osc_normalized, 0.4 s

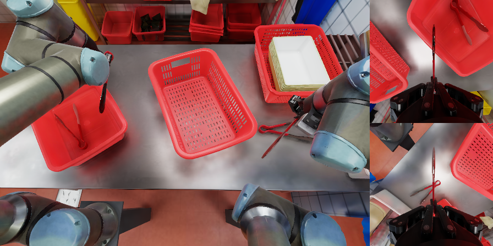R 337 -361 231, 26 -18 -95, 65 76 3, 4. L 552 317 229, 29 -9 -95, 19 98 -3, 3. Camera 72 3 749, 42 2 -91, 1 -100 -1

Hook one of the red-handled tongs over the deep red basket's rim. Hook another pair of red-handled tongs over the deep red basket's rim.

[0.340, 0.344, 0.400, -0.192, -0.441, 0.570, 1.00, 0.299, -0.522, 0.353, -0.235, -0.462, -0.535, 1.00]
